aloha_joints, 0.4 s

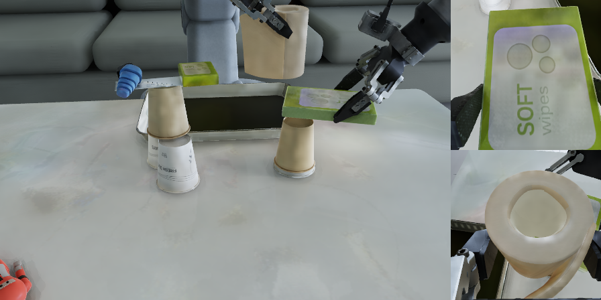R joints -15 62 -34 78 19 -16 -61, 437 106 234, -14 75 -65, 98 18 0, 65. L joints 6 -53 49 -45 -25 -22 73, 495 187 124, -16 -63 -76, -97 24 0, 92. Camera 1055 -10 383, -86 3 -51, 4 100 -1
[0.104, -0.926, 0.857, -0.783, -0.428, -0.388, 1.279, 0.91, -0.259, 1.090, -0.593, 1.358, 0.340, -0.280, -1.057, 0.65]

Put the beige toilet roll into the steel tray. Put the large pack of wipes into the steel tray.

[0.115, -0.845, 0.859, -0.912, -0.433, -0.328, 1.244, 0.79, -0.415, 0.973, -0.576, 1.610, 0.343, -0.364, -0.892, 0.54]
